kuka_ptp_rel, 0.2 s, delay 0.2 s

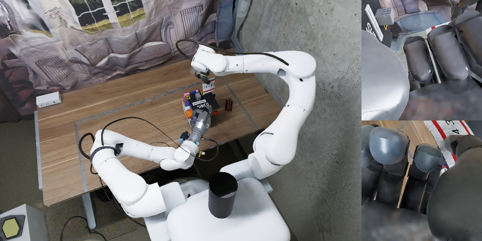R joints 73 -52 -120 -121 -11 -25 75, 514 -233 367, -19 -64 -74, -97 2 23, 1, tips -41 -160 225, -41 -168 225, -8 -128 156, 13 -124 144, 20 -139 139. L joints -23 23 128 -128 123 38 -66, 423 -144 265, 95 8 -29, 22 -85 48, 92, tips -70 123 226, -70 230 222, -16 144 139, 0 148 130, 17 150 126. Camera -195 170 1238, 52 -19 -83, -34 -94 0

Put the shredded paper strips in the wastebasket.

R: PTP_REL {A1 -0.06, A2 3.24, A3 -4.36, A4 -3.36, A5 -1.73, A6 -9.00, A7 -4.39}
R: GRIP(0.0)
L: GRIP(94.7)
